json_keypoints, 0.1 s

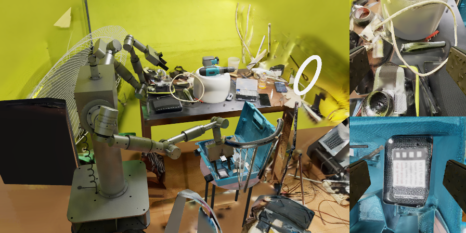R 613 -189 78, 15 -33 -93, -98 -15 -10, 72. L 358 433 460, 74 2 -67, 1 -100 -2, 78. Camera 142 -1491 1376, 12 82 -56, 99 -14 0
{"right": {"points": [595.4, -150.2, 190.0, 658.1, -182.5, 82.7, 568.0, -196.2, 73.3]}, "left": {"points": [269.1, 430.9, 540.9, 358.5, 384.4, 459.3, 357.4, 482.4, 461.1]}}

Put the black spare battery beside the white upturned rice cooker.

{"right": {"points": [596.6, -152.0, 185.6, 657.6, -184.0, 77.6, 569.3, -198.2, 69.2]}, "left": {"points": [269.2, 430.8, 541.0, 358.5, 384.4, 459.3, 357.4, 482.4, 461.2]}}
